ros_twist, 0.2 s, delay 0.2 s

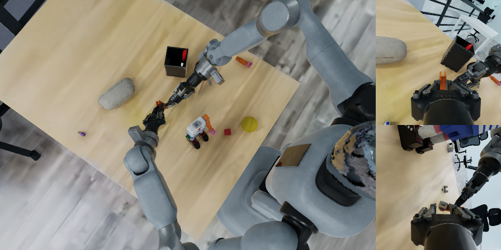R 544 -15 58, 24 87 -42, 28 35 89, 31. L 573 14 79, 33 -79 -52, -67 -58 45, 16. Camera 251 250 1356, 14 -18 -97, -82 -57 -1

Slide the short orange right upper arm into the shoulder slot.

right_twist: {linear: {x: -0.001, y: 0.003, z: 0.005}, angular: {x: 0.00, y: 0.00, z: 0.00}}
right_gripper: {position: 0.000}
left_twist: {linear: {x: 0.000, y: 0.000, z: 0.000}, angular: {x: 0.00, y: 0.00, z: 0.00}}
left_gripper: {position: 0.000}
